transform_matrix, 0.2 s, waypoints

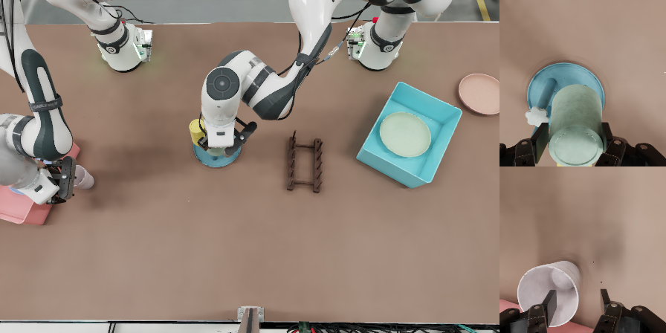R 591 -594 85, -12 -2 -99, 99 1 -12, 52. L 457 -105 176, -11 -17 -98, 78 -63 2, 60. Camera 866 22 1032, -34 -2 -94, -1 100 -2
right matrix: -0.014 0.992 -0.122 0.591 1.000 0.011 -0.023 -0.594 -0.021 -0.122 -0.992 0.085; gripper: 0.052
left matrix: 0.622 0.775 -0.109 0.457 0.756 -0.631 -0.172 -0.105 -0.203 0.025 -0.979 0.176; gripper: 0.060

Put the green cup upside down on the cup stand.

right matrix: -0.010 0.993 -0.120 0.587 1.000 0.010 -0.002 -0.590 -0.001 -0.120 -0.993 0.067
left matrix: 0.630 0.771 -0.094 0.459 0.751 -0.635 -0.182 -0.108 -0.200 0.044 -0.979 0.135; gripper: 0.020
